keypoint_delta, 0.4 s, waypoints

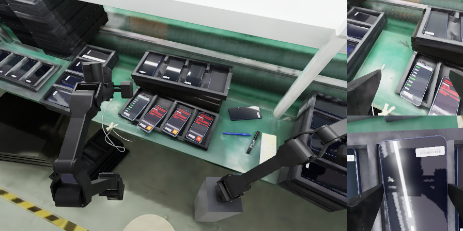R 640 704 279, 24 96 -15, -52 0 -85, 74. L -254 589 508, 2 64 77, 100 1 -3, 86. Camera 866, -2 85 53, 100 2 0

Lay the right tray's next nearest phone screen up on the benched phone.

R362415489486494523564495527 L500500500500500500500500500
